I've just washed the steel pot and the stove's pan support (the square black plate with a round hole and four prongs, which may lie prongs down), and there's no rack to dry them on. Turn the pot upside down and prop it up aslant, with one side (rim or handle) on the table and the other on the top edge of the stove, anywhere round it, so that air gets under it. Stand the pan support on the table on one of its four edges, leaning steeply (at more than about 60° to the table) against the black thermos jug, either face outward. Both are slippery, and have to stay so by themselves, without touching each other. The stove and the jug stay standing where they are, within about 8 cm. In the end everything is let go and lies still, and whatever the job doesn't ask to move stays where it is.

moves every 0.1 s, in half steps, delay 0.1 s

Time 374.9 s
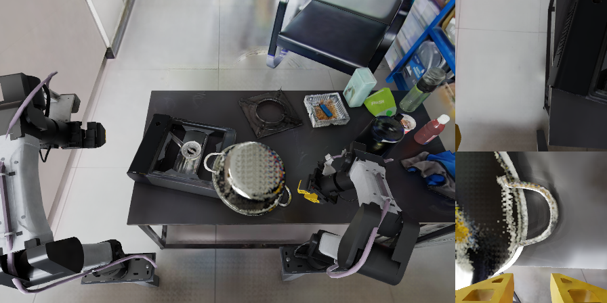C560 R560695330448584514574553458022 L404641347499588547600498505094

R496488507507498504500
R497492505
R499496502
hold
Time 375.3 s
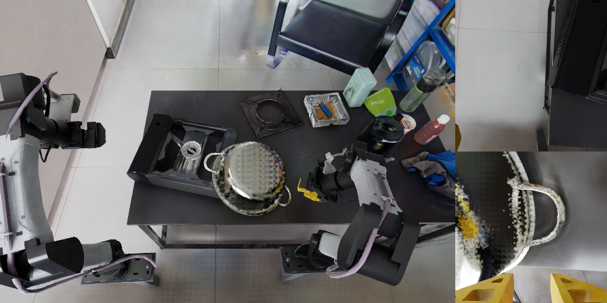C560 R560694331446583516573555460022 L404641347499588547600498505094

hold
R498490530500502494512
R497482559503502487512
R496482576500504484506
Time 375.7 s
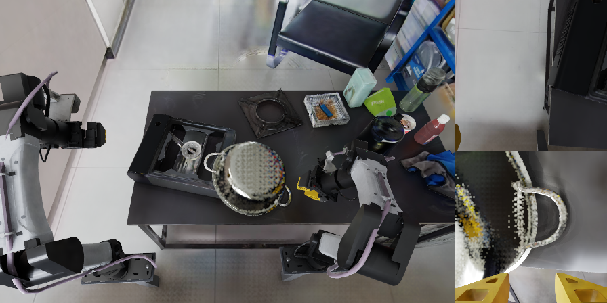C560 R559693333447583517574555462031 L404641347499588547600498505094

R497488580495506481500
R498492577492508479500
R501494579494510477500
R501496581493510475500
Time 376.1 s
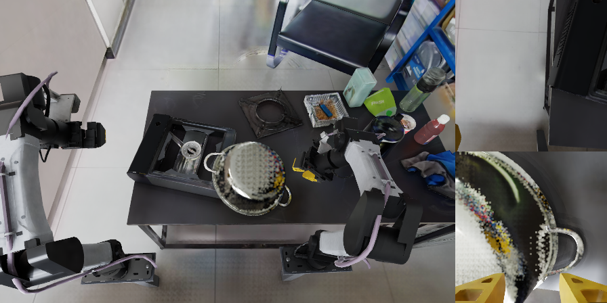C560 R558688347454587519579550464033 L404641347499588547600498505094

R499496581493510475500
R499498581495510474500
R493504581497510472500
R487508582497510472500
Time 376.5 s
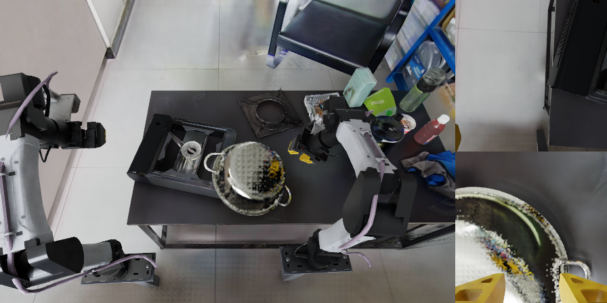C560 R557685361463591520583542463033 L404641347499588547600498505094

R483512581497510472500
R480516580497510472500
R473522578498510469500
R472524574498510469500
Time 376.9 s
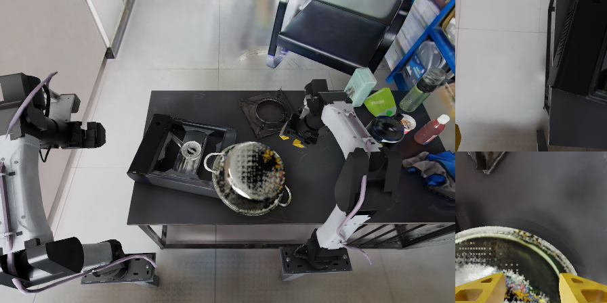C560 R552684375474594521587532463033 L404641347499588547600498505094

R469528570496510470500
R472528572498512469500
R472530572498512469500
R472536572498510469500
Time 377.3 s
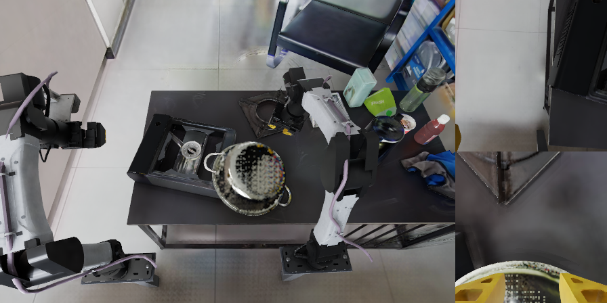C560 R545686387484596521590523462033 L404641347499588547600498505094

R471542570500510469500
R474546565500510471500
R485540543500510475500
R492540533501508479500
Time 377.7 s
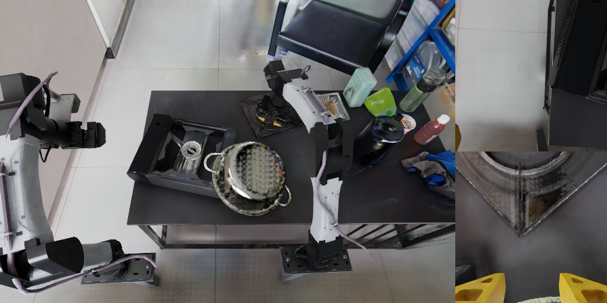C560 R539690398495597522591513461033 L404641347499588547600498505094

R497542528501508481500
R494544524499506482500
R493546521498506484500
R493544514498504484500
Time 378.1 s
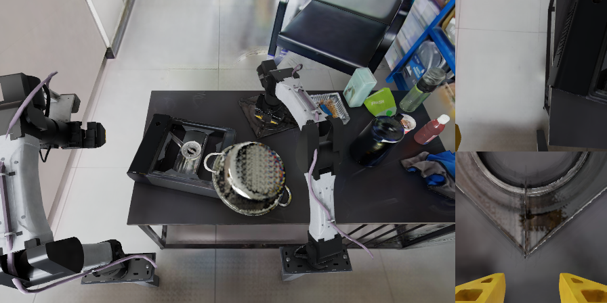C560 R538693403501597523591509459033 L404641347499588547600498505094

R495538512498504486500
R495534512498504486500
R495534512499504488500
R494536510499504488500
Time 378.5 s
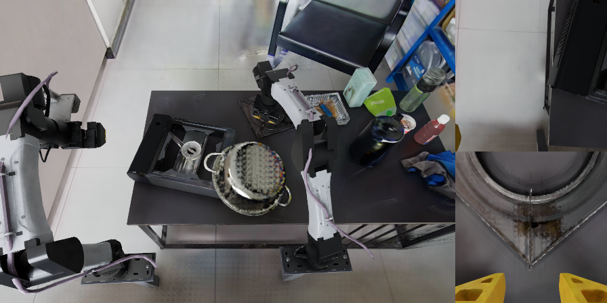C560 R537696405503597523591507459033 L404641347499588547600498505094

R496536507499504488500
R497532505499504488500
R497526503499504490500
R497524503499504490500
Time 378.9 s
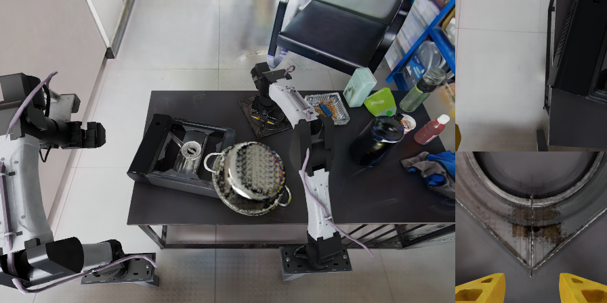C560 R537698406505597522591505459033 L404641347499588547600498505094

R499522502500504492500
R499524502498504492500
R498524501497504490500
R498524501498504492500
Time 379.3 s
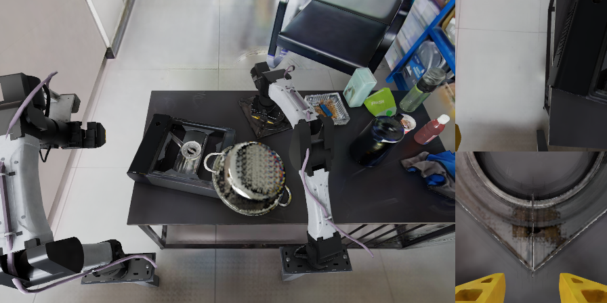C560 R537697406505597523591505459033 L404641347499588547600498505094

R500526500497504490500
R499526498497502490500
R499526498497502490500
R499526498497502490500
R499526498497502490500
R499526498497502490500
R499524498498502492500
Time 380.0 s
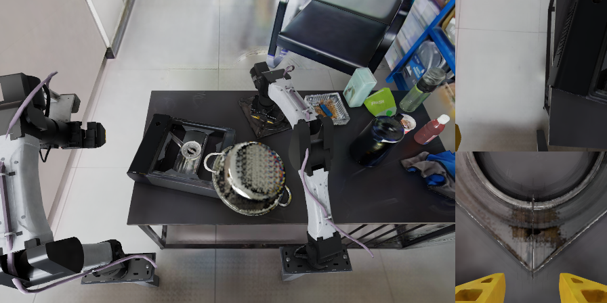C560 R537698406506597523591504459033 L404641347499588547600498505094

R500516500
R502508499
R502506501
R502506499
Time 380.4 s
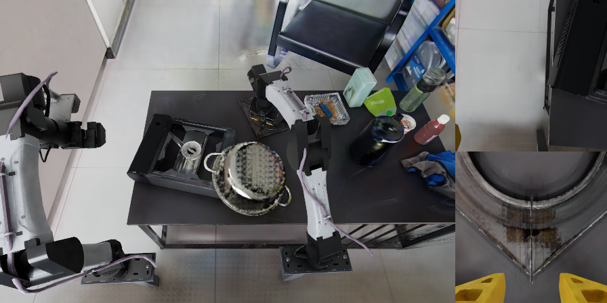C560 R536700406509597522591501458033 L404641347499588547600498505094

R500506500
R500506500
R500506500
R500506500
R500506500
R500506500
R500506500
R502530506498502501500
R503550510498504501500
R506562509496504499500
R511560501493504498500
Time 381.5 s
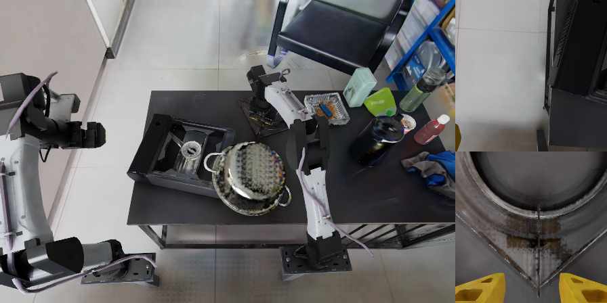C560 R536703409509597524591503458033 L404641347499588547600498505094

R510546499496504499500
R510536499
R512530497
R512530497
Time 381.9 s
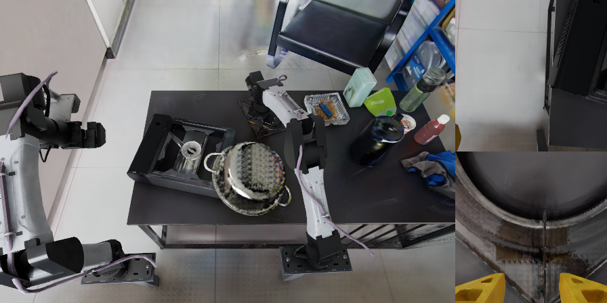C560 R535710410509597524590503457033 L404641347499588547600498505094

R511530495493502498500
R511530495494502500500
R512526499
R511520501
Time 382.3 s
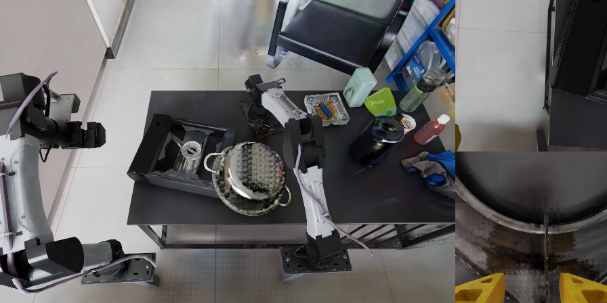C560 R535714410509597522590501457033 L404641347499588547600498505094

R512516499
R514514496
R513510494
R513510494
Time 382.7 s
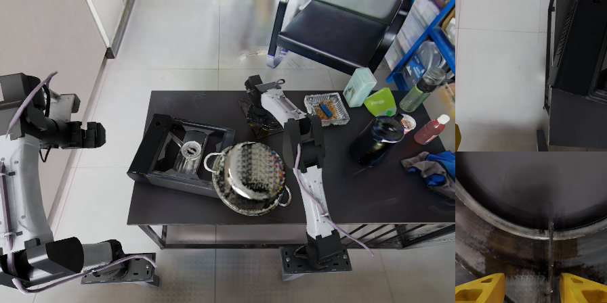C560 R535715410509597523590502457033 L404641347499588547600498505094

R513510494
R513510494
R513510494
R513510494
R511508495
R508504498
R506504498
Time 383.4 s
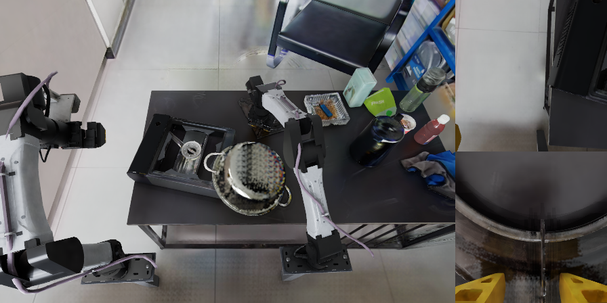C560 R536715410509597522590501456033 L404641347499588547600498505094

R504502499
R504502499
R504502499
R504502499
R504502499
R504502499
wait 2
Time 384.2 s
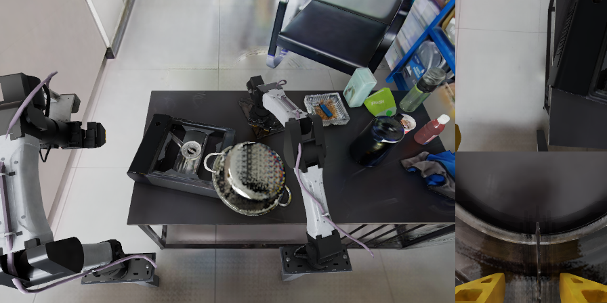C560 R537716410510597522590501456033 L404641347499588547600498505094

hold
hold
hold
R498500499500498500466
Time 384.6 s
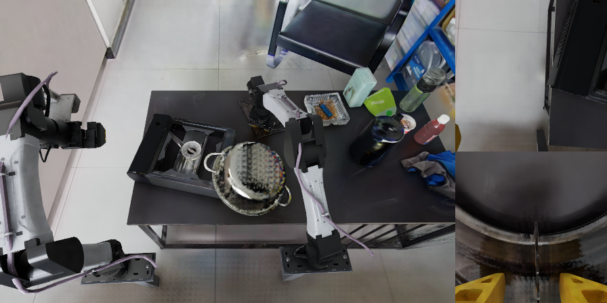C560 R537716410509597521590501456033 L404641347499588547600498505094

R498500499499498498466
R498498501502500499488
hold
hold
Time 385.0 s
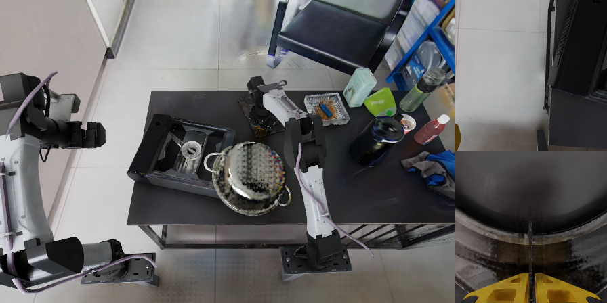C560 R537716410509597522590502456003 L404641347499588547600498505094

hold
R501480498
R500462500
R502420499498496494498
R500382506502492491498
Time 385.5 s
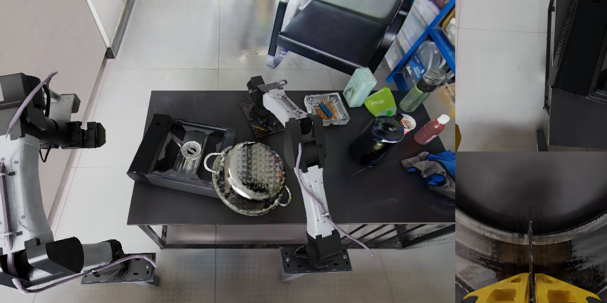C560 R537715408509598518590500456003 L404641347499588547600498505094

R525368508508484483498
R553366506512476476498
R573382486508474469498
R581378486512476470498
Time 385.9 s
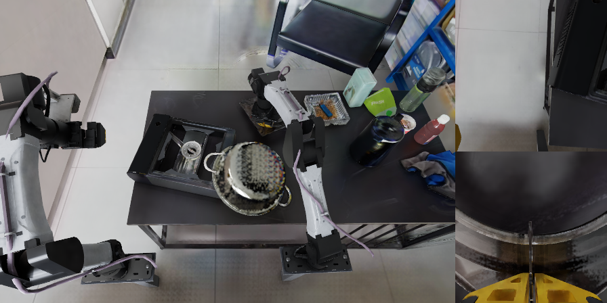C560 R541705403516598509593488464003 L404641347499588547600498505094

R586370487517476471498
R585368477515478471498
R583376471512478470498
R584386467510478468498
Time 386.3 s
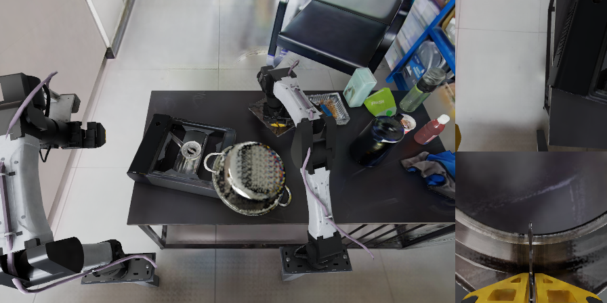C560 R552696398526596509594476476003 L404641347499588547600498505094

R584392465510478468498
R584390465510478466498
R585388469512478468498
R564400485514484474498
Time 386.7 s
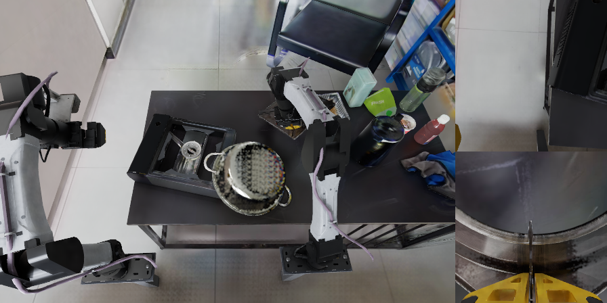C560 R563689390537593507593464489003 L404641347499588547600498505094

R564400483514486474498
R568402475512484470498
R577398463510484468498
R583388463511482466498
